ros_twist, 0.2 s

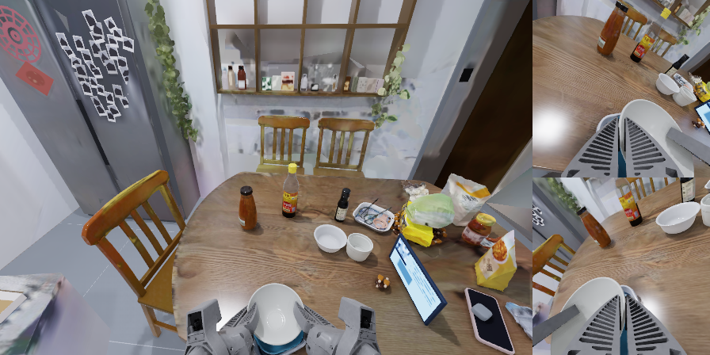R 331 -59 88, 75 34 -57, 5 -88 -47, 8. L 330 62 85, 76 -32 -57, -1 -88 47, 9. Base. Camera 51 27 671, 84 0 -55, 0 -100 0

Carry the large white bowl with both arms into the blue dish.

right_twist: {linear: {x: -0.013, y: -0.002, z: -0.052}, angular: {x: 0.01, y: 0.01, z: 0.01}}
right_gripper: {position: 0.000}
left_twist: {linear: {x: -0.013, y: -0.002, z: -0.052}, angular: {x: 0.00, y: 0.03, z: -0.01}}
left_gripper: {position: 0.000}
cmd_vel: {linear: {x: 0.000, y: 0.000}, angular: {z: 0.00}}
